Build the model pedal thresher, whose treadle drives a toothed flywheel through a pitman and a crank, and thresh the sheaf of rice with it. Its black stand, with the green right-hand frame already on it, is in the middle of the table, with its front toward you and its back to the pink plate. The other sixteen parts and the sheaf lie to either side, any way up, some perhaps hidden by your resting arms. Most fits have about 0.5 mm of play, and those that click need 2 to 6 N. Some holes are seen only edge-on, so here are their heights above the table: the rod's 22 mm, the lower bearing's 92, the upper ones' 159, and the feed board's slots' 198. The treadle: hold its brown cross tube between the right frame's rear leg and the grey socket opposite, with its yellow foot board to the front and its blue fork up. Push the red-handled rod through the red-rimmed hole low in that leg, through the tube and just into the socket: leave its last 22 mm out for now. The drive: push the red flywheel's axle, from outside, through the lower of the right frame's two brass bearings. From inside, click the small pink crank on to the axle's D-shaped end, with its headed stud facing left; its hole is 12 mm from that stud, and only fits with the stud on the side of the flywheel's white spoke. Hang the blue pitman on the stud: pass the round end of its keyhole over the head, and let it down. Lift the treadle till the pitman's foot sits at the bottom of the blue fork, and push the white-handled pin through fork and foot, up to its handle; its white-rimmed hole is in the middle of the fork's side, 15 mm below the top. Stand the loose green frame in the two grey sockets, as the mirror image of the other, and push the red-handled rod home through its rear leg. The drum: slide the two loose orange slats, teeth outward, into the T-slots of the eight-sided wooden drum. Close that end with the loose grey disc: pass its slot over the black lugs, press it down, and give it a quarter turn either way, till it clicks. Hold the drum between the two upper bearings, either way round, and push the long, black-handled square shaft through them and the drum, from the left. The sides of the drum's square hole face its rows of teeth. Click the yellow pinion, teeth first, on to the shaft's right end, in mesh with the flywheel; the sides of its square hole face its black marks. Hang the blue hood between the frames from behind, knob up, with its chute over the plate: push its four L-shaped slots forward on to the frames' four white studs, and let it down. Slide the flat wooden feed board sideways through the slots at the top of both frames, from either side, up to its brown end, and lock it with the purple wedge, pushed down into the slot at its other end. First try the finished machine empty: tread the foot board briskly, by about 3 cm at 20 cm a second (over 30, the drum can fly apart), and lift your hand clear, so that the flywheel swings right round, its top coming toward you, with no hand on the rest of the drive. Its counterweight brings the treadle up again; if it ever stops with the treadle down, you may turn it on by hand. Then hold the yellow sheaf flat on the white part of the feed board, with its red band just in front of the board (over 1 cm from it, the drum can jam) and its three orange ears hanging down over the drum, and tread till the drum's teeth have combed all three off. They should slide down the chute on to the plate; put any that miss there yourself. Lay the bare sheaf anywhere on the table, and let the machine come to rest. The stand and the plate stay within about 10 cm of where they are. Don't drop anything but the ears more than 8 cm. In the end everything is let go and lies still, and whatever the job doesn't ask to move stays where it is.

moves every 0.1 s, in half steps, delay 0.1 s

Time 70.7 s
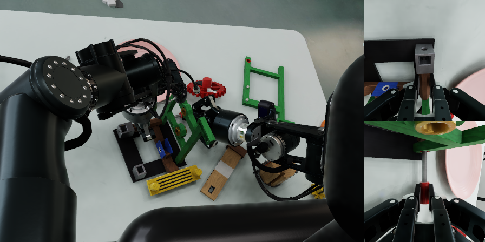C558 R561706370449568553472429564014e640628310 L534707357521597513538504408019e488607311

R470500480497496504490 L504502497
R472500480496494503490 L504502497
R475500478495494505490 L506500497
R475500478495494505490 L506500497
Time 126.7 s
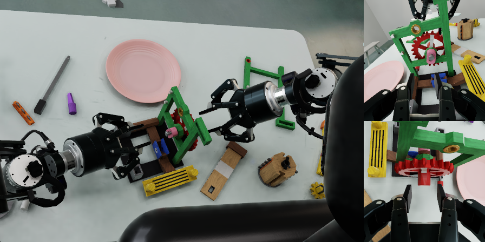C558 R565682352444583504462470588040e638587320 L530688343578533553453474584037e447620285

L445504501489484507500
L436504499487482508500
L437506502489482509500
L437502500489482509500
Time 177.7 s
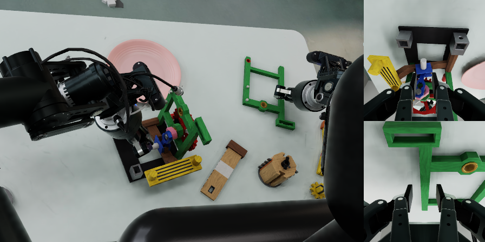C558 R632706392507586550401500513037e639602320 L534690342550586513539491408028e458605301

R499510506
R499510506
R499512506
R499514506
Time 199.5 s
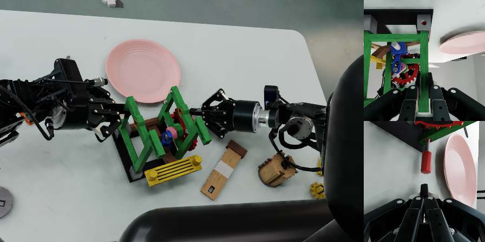C558 R564707372423557530467425558000e631624317 L523683353580549534540500408014e447612289

hold
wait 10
R488500496
R479500491
R475498491
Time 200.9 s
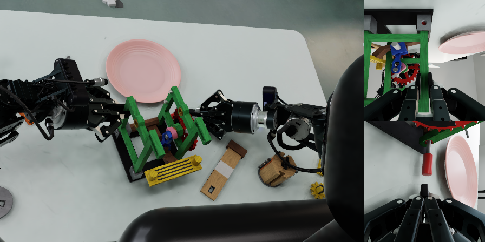C558 R562707371423557530467426558000e631624317 L523683353580549534540500408014e447612289

R477496493
R481498493
R483498494
R484498496
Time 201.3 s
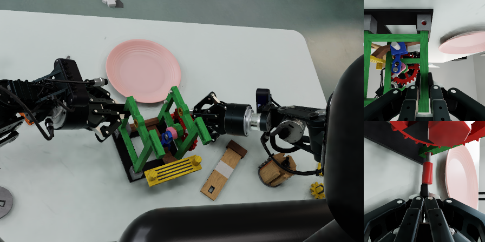C558 R558707369423557530467426558000e631624317 L523683353580549534540500408014e447612289

R484496496
R488498496
R488498496
R486498496
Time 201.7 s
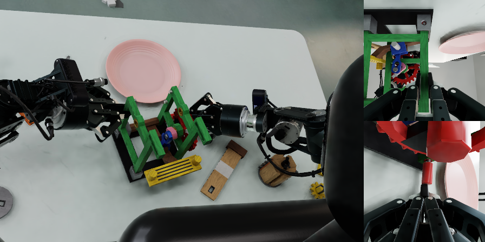C558 R556707368423557530467426558000e630624317 L523683353580549534540500408014e447612289

R488496496
R494498499
R496496499
R496496499
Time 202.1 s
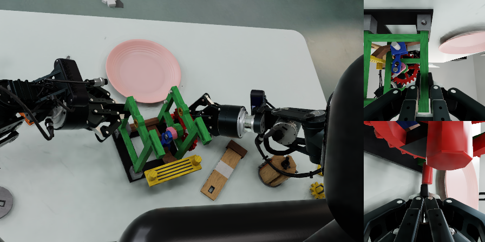C558 R555707368424557530467426558000e630624318 L523683353580549534540500408014e447612289

R496496499
R496496499
R496498499
R496498499
R496498497
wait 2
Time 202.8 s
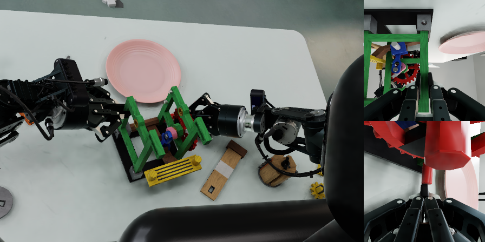C558 R555707368423557530467426558000e630624318 L523683353580549534540500408014e447612289

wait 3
R518490498 L500502500
R538484499 L500500500
R554482503 L500500500500500500518
R560484506 L500500500500500500518
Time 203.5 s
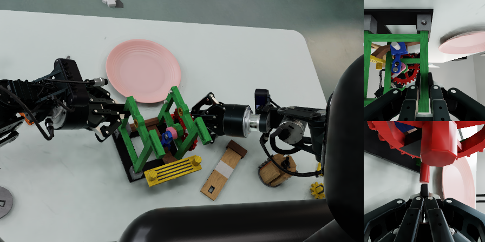C558 R559704367422556529468425558000e633622317 L523683353580549534540500408016e446612289

R540490503 L500500500500500500515
R522500503 L486490496
R510504503 L477482491
R510506503 L475480491
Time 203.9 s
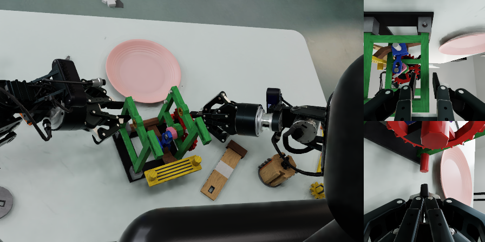C558 R563702367422556529468425558000e637619317 L520683352580550534540500408031e445611288

R512506504 L486484496
R512506504 L488486496e496480501
R508504503 L491486495e496480501
R506502503 L488488496
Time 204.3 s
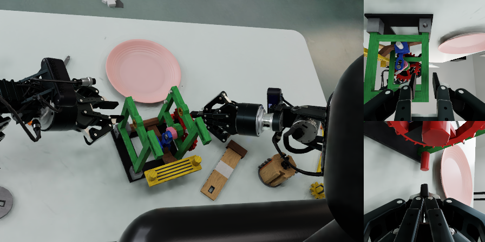C558 R564702368423556529468425558000e637619317 L517681351580550534540499408031e443608287

R504502501 L488486498
L488488496
L490488497
L494488497
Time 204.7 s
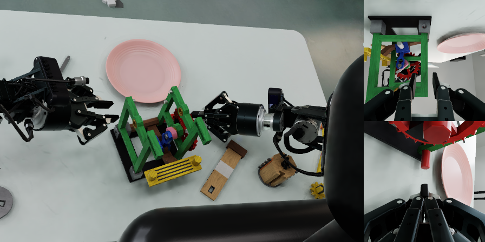C558 R564703368423557530467425558000e637619317 L515679350580550534540500408031e442606286

L498490500
L500494500
L502496500
L502496500
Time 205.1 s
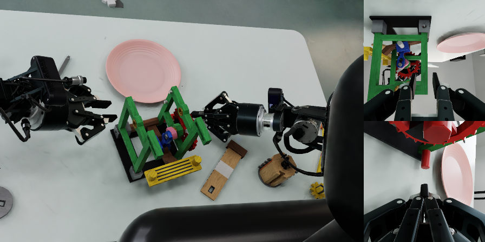C558 R564703368423557530467425558000e638618317 L514678350580549534540500408031e442606285

L502496500
L502496500
L502496500
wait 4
R517486492501494494540
R537472483504488488540
R557446479508482483540
R567432471509478481540
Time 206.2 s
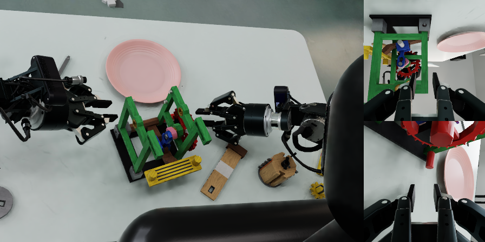C558 R571698363425562524456428553042e643611315 L514678350580549534540500408031e442606285

R569422471515476480540
R563422466517474478528
R557428465519476478512
R551434469521476479500
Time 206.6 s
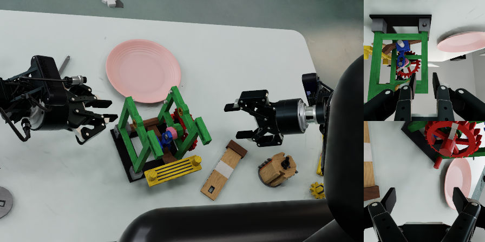C558 R584684355433572517436432535084e653596309 L514678350580549534540500408031e442606285

R546450470519478478500
R542458473519478478500
R540472473519478476500
R538480473519478476500
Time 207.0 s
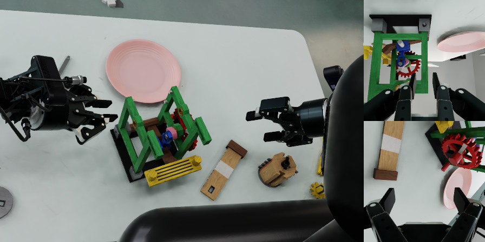C558 R593677348443581517420441514084e660586301 L514678350580549534540500408031e442606285

R538490475517478476500
R539498479518478474500
R539508479516478474500
R539514479514478474500
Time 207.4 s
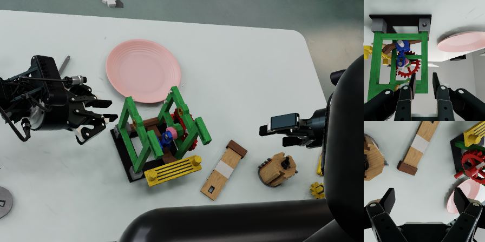C558 R602678343457588519410457494084e663583295 L514678350580549534540500408031e442606285

R541520479512478471500
R539524481512478471500
R537528481512480473500
R533528480509482477500
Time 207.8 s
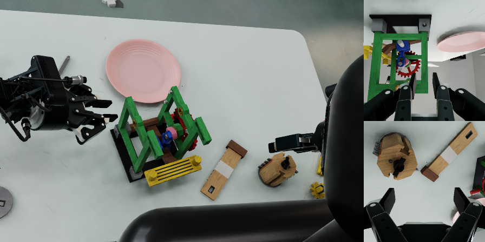C558 R611683339473594522405479476084e663582294 L514678350580549534540500408031e442606285

R522522483504486484500
R516518486502488486500
R516518488504490486500
R512518487503490490500
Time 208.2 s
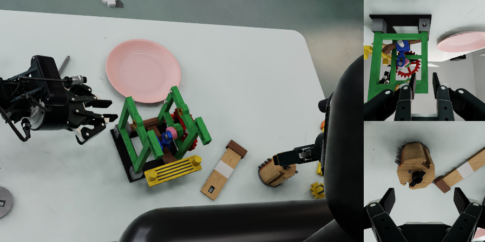C558 R616687337482596524406491467084e663583294 L514678350580549534540500408031e442606285

R510514489501492492500
R505510493501494494500
R503510494501494494500
R505512493501494494500
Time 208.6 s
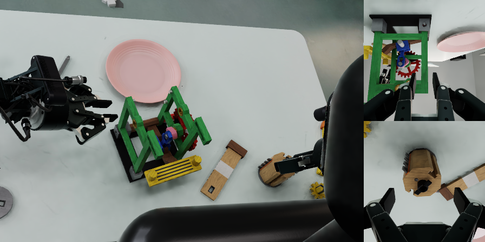C558 R617690335486596524407496462084e663584295 L514678350580549534540500408031e442606285

R505510491501494494500
R505510491501494494500
R501506496
hold
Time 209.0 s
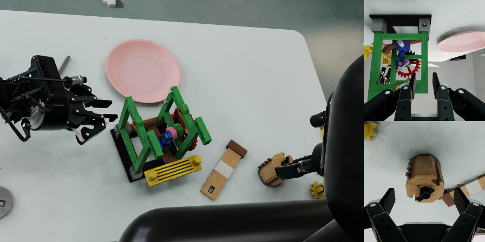C558 R619691334489596524409500459084e662584296 L514678350580549534540500408031e442606285

hold
hold
R497516504
R497530508
R497524504
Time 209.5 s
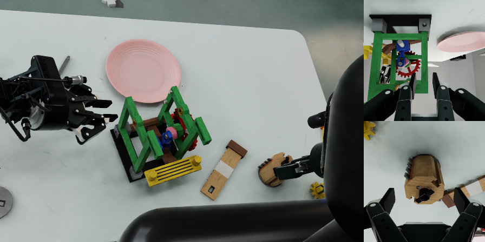C558 R618694335489596525409500459084e662585298 L514678350580549534540500408031e442606285

R498520502
R497520504
R499520504
R499516504
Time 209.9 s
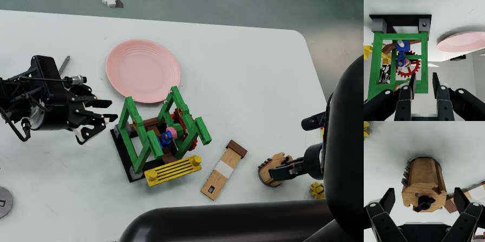C558 R618698335489596524409500459084e660587301 L514678350580549534540500408031e442606285

R500512502
R498512502
R497514504
R497514504
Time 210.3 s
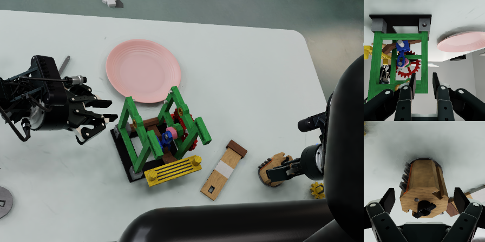C558 R617700336489596524409500459084e659589303 L514678350580549534540500408031e442606285

R500508502
R500504502500500500461
R500502502500500500461
R500500502500500500473
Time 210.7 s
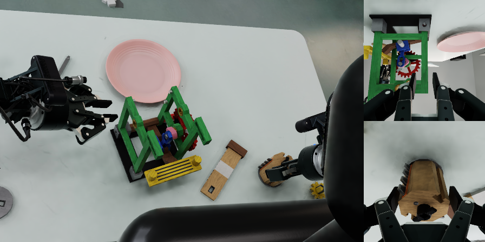C558 R617701336489596524409500459061e658590304 L514678350580549534540500408031e442606285

R500500500500500500485
R500500500500500500485
R500500500500500500485
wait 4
R500476502 L495486493503504506540
R498454502 L492472487509508511540
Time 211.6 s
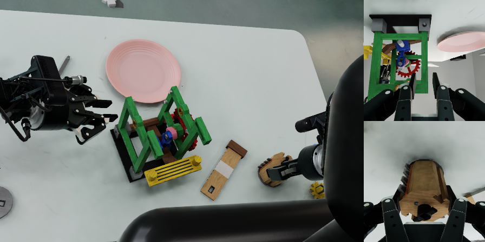C558 R617700335489597523409500459061e659589303 L514677349580550534538501408043e441603285

R476442517508490503490 L491448489514514518540
R456442528513482506490 L495434489513516524522
R435440534517474508490 L505416495517518526510
R424436538519468509490 L513412496518518529500
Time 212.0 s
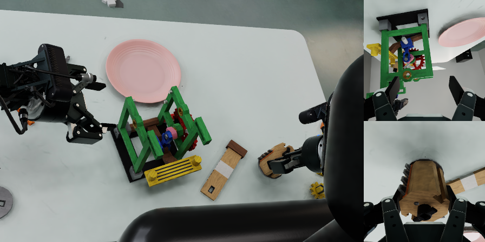C558 R610689339483594529414501449061e659585301 L513665346574560530527515405083e439593282

R418434537519466507490 L522412501520516529500
R421436536521468507490 L530414502520516529500
R419436531521468507490 L540422505522516529500e519440509
R422436528522468505490 L545428508525514528500e526444516
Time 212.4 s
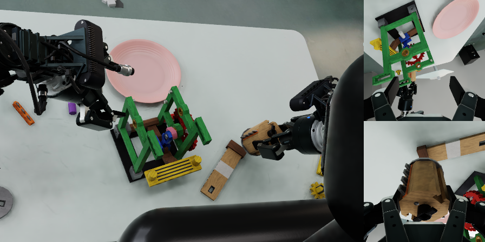C558 R594677346472589536428505431061e657582303 L519649347563571531512532406083e440582282

R426442522520470503490 L544446506523512521500
R435450517518472502490 L542460506522512515500
R448458515514476502490 L533474507516510512500
R448458513516478502490 L532480504511508508500
